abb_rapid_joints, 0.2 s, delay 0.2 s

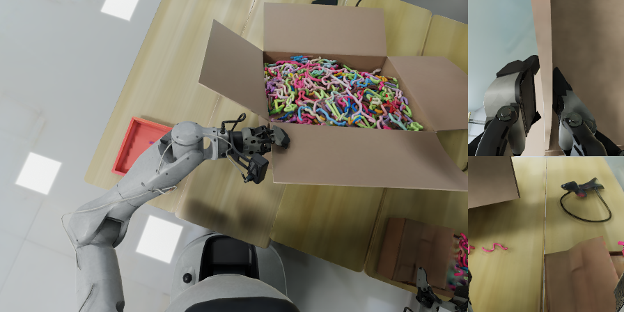R joints -151 -101 165 -132 -27 -37 4, 122 -552 365, 94 -33 -9, -33 -94 -1, 121. L joints 23 -68 -34 -87 94 -35 20, 457 -129 424, 8 -99 -12, -54 6 -84, 7. Camera 295 6 1123, 17 -1 -99, 1 -100 1
T_ROB_R: MoveAbsJ [-151.1,-101.1,165.4,-131.9,-26.7,-37.3,4.1], vmax, fine, tool0;
T_ROB_R: g_MoveTo 120.6;
T_ROB_L: MoveAbsJ [23.0,-67.6,-33.6,-87.1,93.9,-35.2,20.4], vmax, fine, tool0;
T_ROB_L: g_MoveTo 6.7;

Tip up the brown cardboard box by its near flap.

T_ROB_L: MoveAbsJ [20.2,-69.7,-34.6,-82.0,92.0,-37.2,21.4], vmax, fine, tool0;
T_ROB_L: g_MoveTo 0.0;
